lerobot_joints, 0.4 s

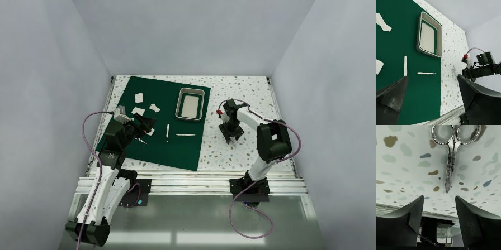R joints 17 99 64 -56 0 -8, 245 -237 45, -3 -1 -100, 42 -91 0, 55. L joints -9 32 33 -17 13 -43, 246 203 236, 89 -36 -28, -7 -71 70, 86. Camera -167 14 962, 49 0 -87, 1 -100 0
{"right_j1.pos": 16.5, "right_j2.pos": 99.4, "right_j3.pos": 63.9, "right_j4.pos": -55.8, "right_j5.pos": -0.4, "right_j6.pos": -8.4, "right_grip.pos": 64, "left_j1.pos": -8.8, "left_j2.pos": 32.1, "left_j3.pos": 33.3, "left_j4.pos": -17.3, "left_j5.pos": 13.4, "left_j6.pos": -43.2, "left_grip.pos": 100}

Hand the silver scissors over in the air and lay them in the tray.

{"right_j1.pos": 14.1, "right_j2.pos": 101.3, "right_j3.pos": 65.8, "right_j4.pos": -54.6, "right_j5.pos": -0.5, "right_j6.pos": -10.9, "right_grip.pos": 63, "left_j1.pos": -8.8, "left_j2.pos": 32.1, "left_j3.pos": 33.3, "left_j4.pos": -17.3, "left_j5.pos": 13.4, "left_j6.pos": -43.2, "left_grip.pos": 100}
